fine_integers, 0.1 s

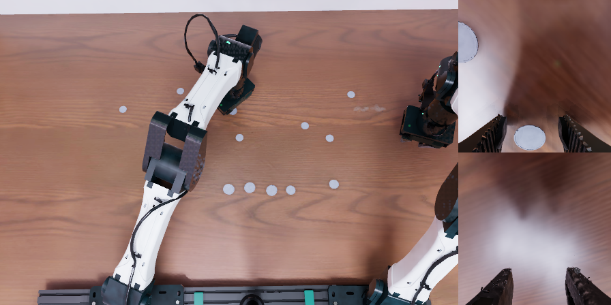R 358 -370 55, -2 1 -100, -31 -95 0, 38. L 477 59 14, 7 8 -99, 68 -74 -2, 31. Camera 30 25 906, 33 4 -94, 0 -100 -4
35765,-36956,5511,-31002,4971,339,3796,47702,5946,1403,-28760,-11189,-1435,3074

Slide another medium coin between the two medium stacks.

35764,-36957,5517,-31001,4978,345,3850,48034,6753,677,-28600,-11413,-1505,3108
